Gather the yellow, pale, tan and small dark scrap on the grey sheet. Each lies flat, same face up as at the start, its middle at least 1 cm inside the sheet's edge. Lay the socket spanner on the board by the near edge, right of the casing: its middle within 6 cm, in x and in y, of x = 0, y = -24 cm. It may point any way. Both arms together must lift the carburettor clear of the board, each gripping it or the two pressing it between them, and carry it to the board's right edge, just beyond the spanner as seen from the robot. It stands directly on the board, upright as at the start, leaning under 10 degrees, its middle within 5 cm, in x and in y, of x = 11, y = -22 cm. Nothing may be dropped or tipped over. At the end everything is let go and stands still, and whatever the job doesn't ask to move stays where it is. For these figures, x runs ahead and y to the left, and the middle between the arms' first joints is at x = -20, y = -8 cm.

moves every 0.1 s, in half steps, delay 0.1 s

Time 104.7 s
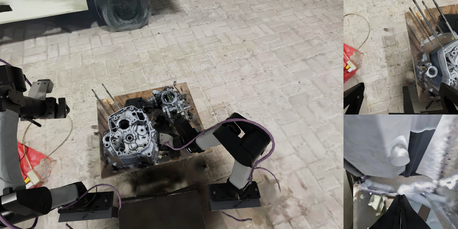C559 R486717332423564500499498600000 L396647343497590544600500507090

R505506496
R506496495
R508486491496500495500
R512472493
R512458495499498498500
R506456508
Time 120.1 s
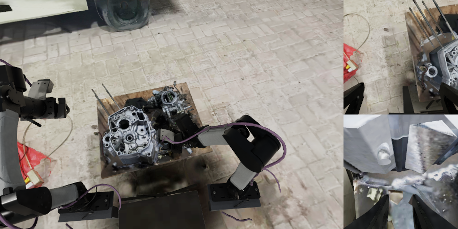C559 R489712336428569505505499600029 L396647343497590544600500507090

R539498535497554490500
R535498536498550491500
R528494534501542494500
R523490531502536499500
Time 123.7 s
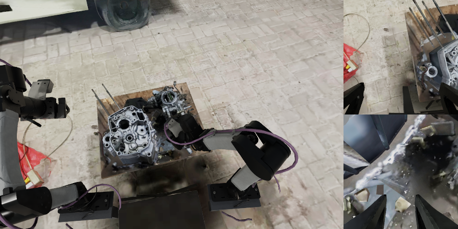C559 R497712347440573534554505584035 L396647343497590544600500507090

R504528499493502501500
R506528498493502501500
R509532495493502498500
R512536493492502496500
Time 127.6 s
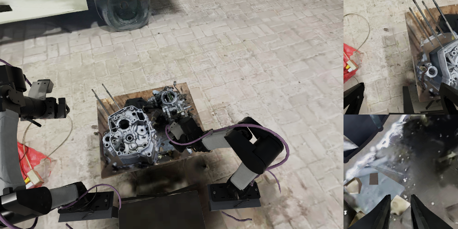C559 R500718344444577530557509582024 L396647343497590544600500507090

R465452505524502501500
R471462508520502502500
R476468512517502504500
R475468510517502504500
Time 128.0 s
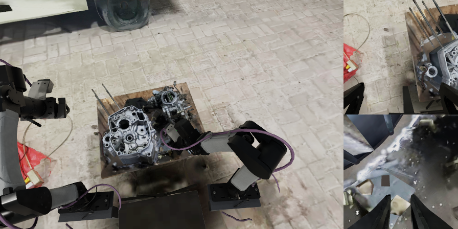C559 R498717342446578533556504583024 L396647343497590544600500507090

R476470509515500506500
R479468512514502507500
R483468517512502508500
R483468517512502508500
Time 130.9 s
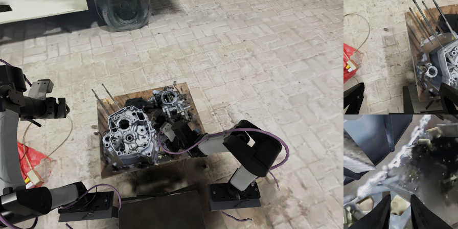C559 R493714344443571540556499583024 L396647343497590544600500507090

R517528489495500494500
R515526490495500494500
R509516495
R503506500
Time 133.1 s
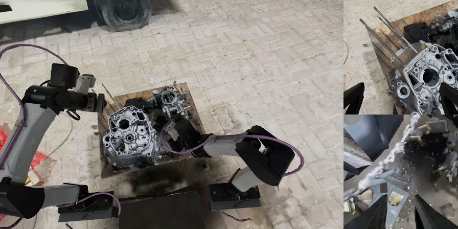C559 R498708344446571544563500578033 L428656359512585551599496483090

R524466517505522506500 L553524537506508498500
R527474517504524505500 L559522540506508498500
R530472517505526506500 L571530543506512498500
R524474514505522503500 L553526537504508499500
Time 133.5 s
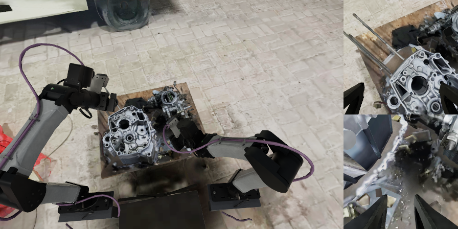C559 R500704347447568551569500572033 L439660363517585550597495476090

R525476515505524503500 L553524537504508499500
R528478516505526503500 L559522540506510498500
R531476516507528505500 L574528543506514498500
R527480511505522503500 L559518537506510498500
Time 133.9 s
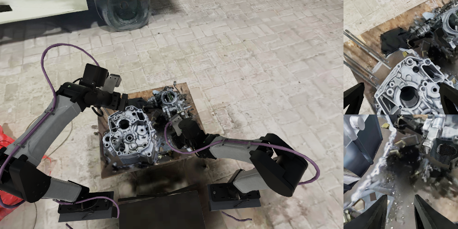C559 R502702349451566557575499566033 L446664367520585549595494470090

R526476512507522505500 L559512540507510496500
R527474514507524505500 L565506542509510495500
R531472516508528506500 L581510548508514494500
R526476512507522505500 L563508539508510494500
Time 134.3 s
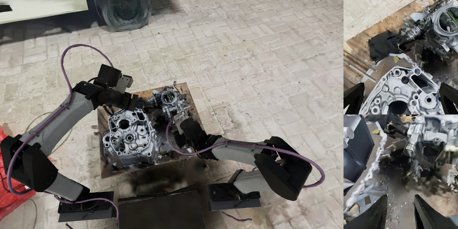C559 R505699351455563563581499559033 L456669371524585547593494464090

R526478512505522503500 L561510540508510494500
R527476514508524504500 L567510541508512494500
R531470516509528505500 L584514545508516494500
R526474512508522504500 L568512535505514493500
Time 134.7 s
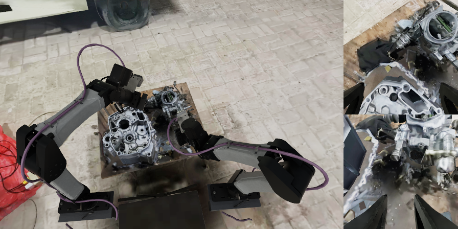C559 R508696353460560570586498551033 L467674376528584546590494457090

R525474515508524504500 L566514534503514495500
R525474518509524505500 L570512535505516493500
R525468521511526507500 L584516542506520495500
R520470518509522505500 L565516529505516496500
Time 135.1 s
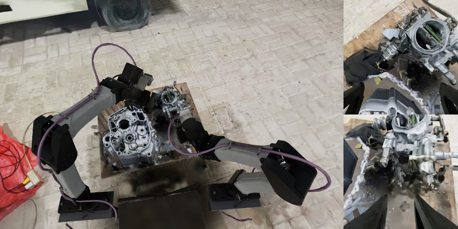C559 R511694355465557574590498544033 L475677380531584544588492453090

R515468519511520507500 L560516526503514497500
R511466520509518508500 L553512527503512497500
R508466522509516508500 L557510528505514496500
R504464520509514508500 L552516522502514496500
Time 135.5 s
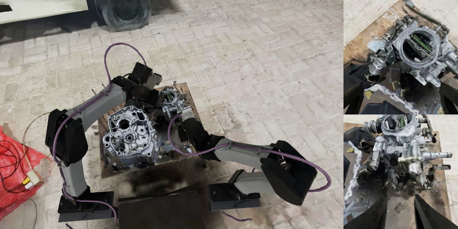C559 R513694357470556577593497537033 L483680384534584543585492448090

R501464520509512508500 L541516515500512497500
R500466518509512508500 L537508516503510497500
R500470518508510506500 L533504515503508497500
R500470518508510506500 L531504513503508497500
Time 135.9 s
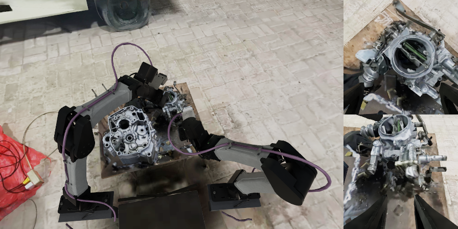C559 R513692358472555579594498535033 L488683386536584541583491444090

R500472518508510506500 L530506514503508497500
R500472518508510506500 L529510513502506499500
R500472518508510506500 L529510513502506499500
R500472518508510506500 L526508510502506499500
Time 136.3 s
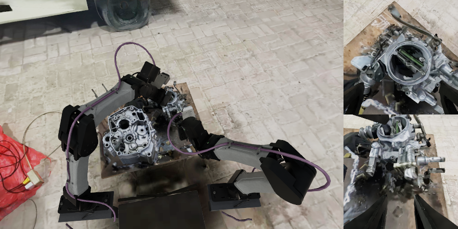C559 R513692358473554579594497534033 L491683388538583541582491443090

R498472517508510506500 L519506508
R500472516508508506500 L514504504
R499472514508508506500 L512504505
R499472514508508506500 L511504504
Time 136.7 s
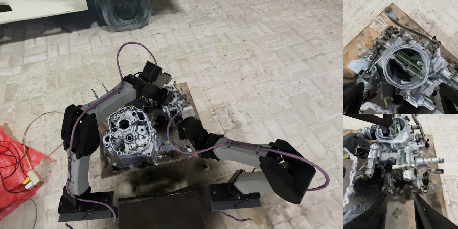C559 R513692359474554580594497533033 L492684388538583541581491442090

R497476513507506505500 L511504504
R498484507504504505500 L510504502
R500494503 L507502502
R502498499 L506500501
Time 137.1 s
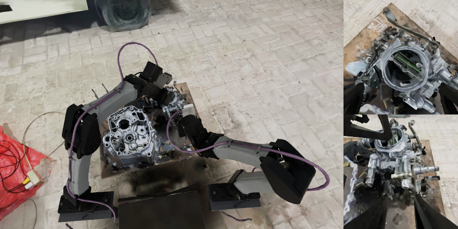C559 R513689361475551582595499530033 L493684388539583540580491441090

hold
hold
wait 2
R498500510501498502514 L511506507
R495502522505496503514 L519516510503500497500
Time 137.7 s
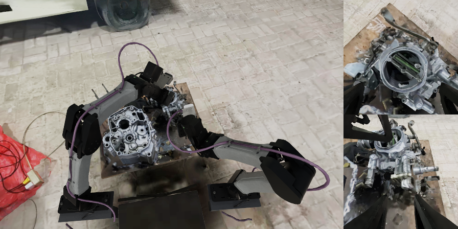C559 R513689361475551583596499529035 L494684389539583540580491441090

R494508528504496502508 L521526513
R492518525 L517530512
R490518516499494498500 L509526508
R487514513499494498500 L505520509
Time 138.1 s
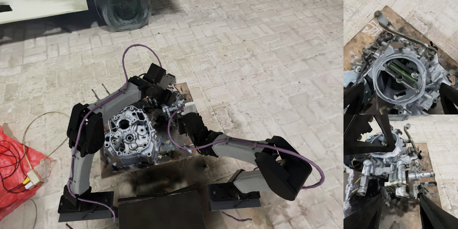C559 R514689365476549584596500528046 L497688390540582541579491440090

R486514511499494498500 L504514507
R487516513499494498500 L504516507
R490518513497494497500 L505518506498496501500
R492520512497496497500 L505520506
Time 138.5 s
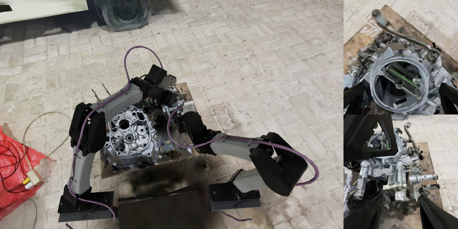C559 R514691367476549584596500528046 L498690391540582541579491439090

R490516510497494497500 L504518507
R489514506497494497500 L499512506
R493510504497494497500 L497504505
R491508502 L495500504
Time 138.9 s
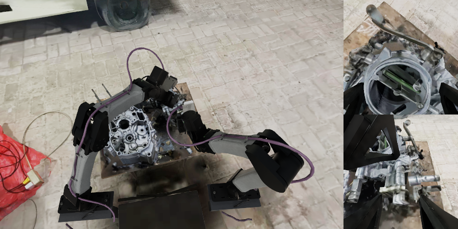C559 R514692368477550583596500527046 L499692391540582540579491439090

R493508501 L495500504
R493510501 L495500504
R494510499 L495500504
R496506498 L495500504
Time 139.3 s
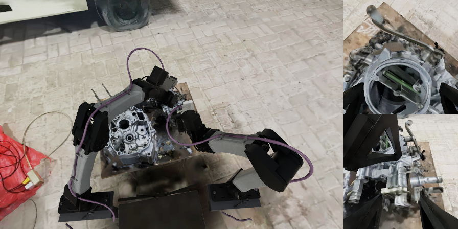C559 R513693368476551583596499529046 L499692391540582540579491439090

hold
hold
R500498500501500502460 L498500501498498501460
R500500500501500502460 L498500501498500501460
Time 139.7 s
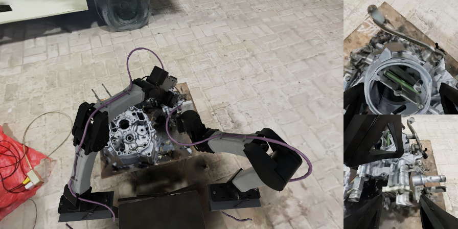C559 R513693368475551582595498530036 L499692392539582541580491441082

R497500500501500502475 L502500499499502498460
R496500498500498503480 L502500496499502498460
R497500500501500502480 L503500497499502498460
R497500500501500502480
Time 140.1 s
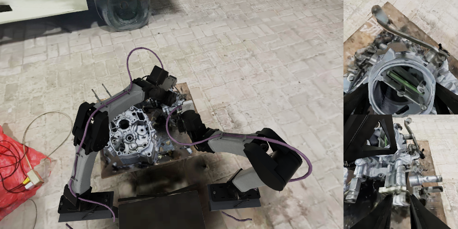C559 R513693369476551583596498529022 L498692392539583541581492441074

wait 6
R500490500 L502490499
R500482500 L503482497
R500472500 L503472497
R500462500 L500464497
R498450501 L500452497
R498440501 L502440499
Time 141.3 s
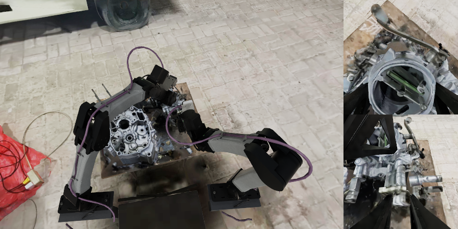C559 R514693368477552582596498529022 L498692392538584539581491442074

R498426501 L503426500
R497414505507500505490 L503412503507502496490
R504404505509496505490 L507398502513498497490
R512392505514494507490 L513384503517494496490
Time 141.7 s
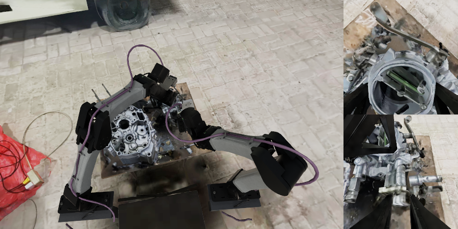C559 R514692366476558578595498530022 L498692390537587533581487443074

R530396502519484508490 L528384493525486495490
R548400499522476508490 L541384487530478496490
R560406500528470508490 L549386483536470496490
R561408499530464511490 L549388478537466498490
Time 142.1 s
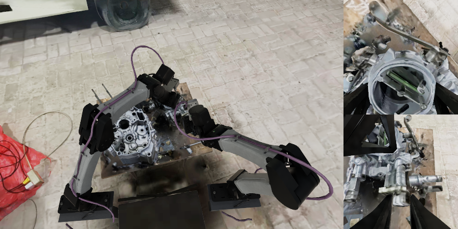C559 R520689362470563571592501538022 L502691384533590529586484451074

R554410502533462512490 L542388479537464498490
R547410503534460511490 L535390479536462499490
R539410507537460511490 L528390480536462499490
R532410510537462511490 L524390485533464499490
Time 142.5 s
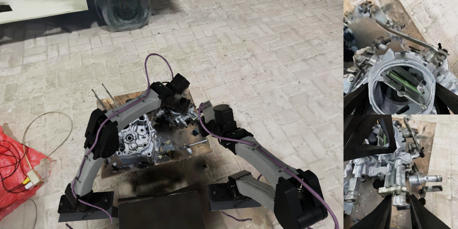C559 R532689357457565563585506552022 L511691375526590536593488465074

R517410517539470510490 L514392499533472499490
R511410522542474510490 L511392504534476498490
R507410525542476507490 L508392506534478498490
R507408525540478508490 L509392508534480498490
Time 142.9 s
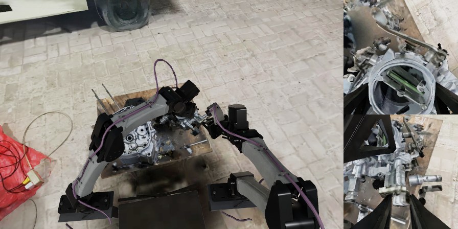C559 R538689354448564557578509561022 L515691370519590539597490477073

R503410526540480508490 L507392512534482498490
R500408528540480508490 L504392515534484498490
R498408530539480507490 L503392516534484498490
R498408530539480507490 L503392516534484498490
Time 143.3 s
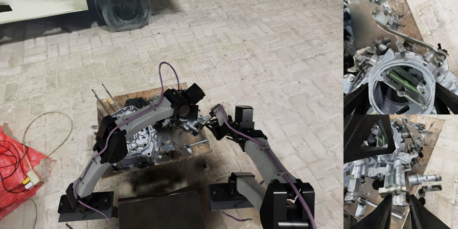C559 R542690353444563554575510565021 L517691367515590540598491483073

R498406530539478507490 L503392516536484496490
R494408531539480507490 L500394518536486496490
R487408531539482507490 L495394522536490496490
R483410532538484508490 L493394526534492498490
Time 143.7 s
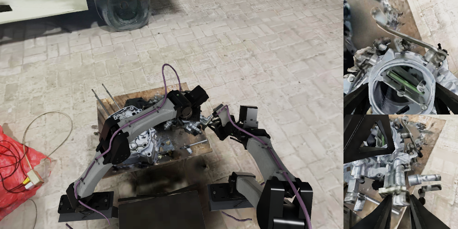C559 R544689352443563553573509568021 L519691366513590541599491487073

R483408532538486508490 L493394529536494499490
R484408534538486508490 L493394529536494499490
R483408532538486508490 L493394529537494498490
R481414531538486508490 L493400529534496498490
